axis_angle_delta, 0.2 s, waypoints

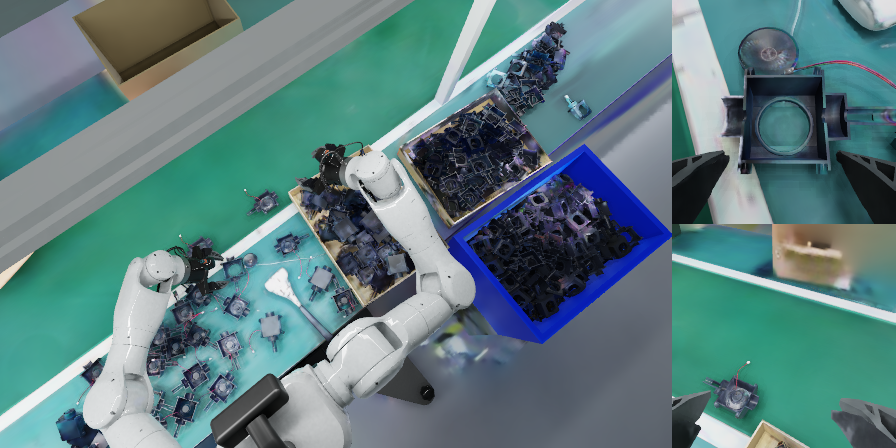R 462 -397 273, 73 33 -59, 40 -92 -1, 79. L 444 -30 32, -19 -46 -87, -93 37 0, 69. Camera 61 -172 1260, 22 -18 -96, -62 -78 0

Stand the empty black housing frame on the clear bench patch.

left position: -0.4 -0.5 -0.8; rotation: -0.06 -0.57 -0.82 0.4; gripper: 6.8
